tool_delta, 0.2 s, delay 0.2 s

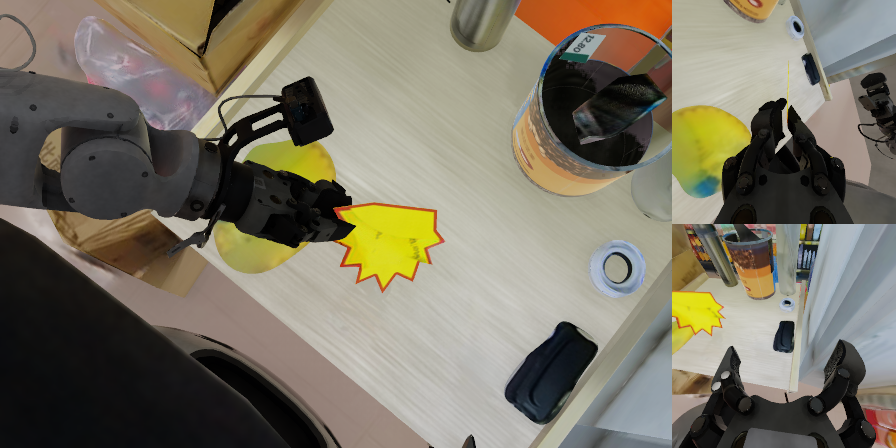R 185 880 -95, 49 26 83, 86 -2 -51, 121. L 4 905 140, 84 52 -18, 24 -63 -74, 1. Camera 1023, 0 99 15, 100 0 0

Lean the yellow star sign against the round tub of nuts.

L529505528493487531499
